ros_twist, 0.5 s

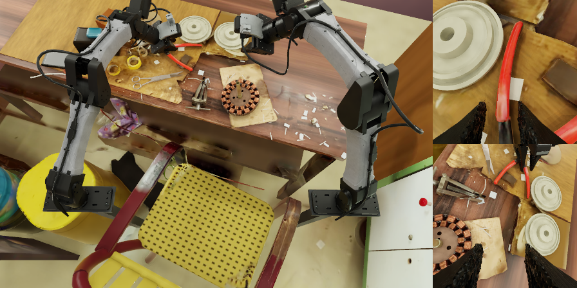R 448 -94 191, 25 61 -75, 95 -1 31, 44. L 580 156 26, 27 -59 -76, -96 -22 -18, 34. Camera -157 -10 888, 36 0 -93, 1 -100 1

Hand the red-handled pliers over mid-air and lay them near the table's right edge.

right_twist: {linear: {x: 0.000, y: 0.000, z: 0.000}, angular: {x: 0.00, y: 0.00, z: 0.00}}
right_gripper: {position: 0.044}
left_twist: {linear: {x: 0.000, y: 0.000, z: 0.001}, angular: {x: 0.00, y: 0.00, z: 0.00}}
left_gripper: {position: 0.034}
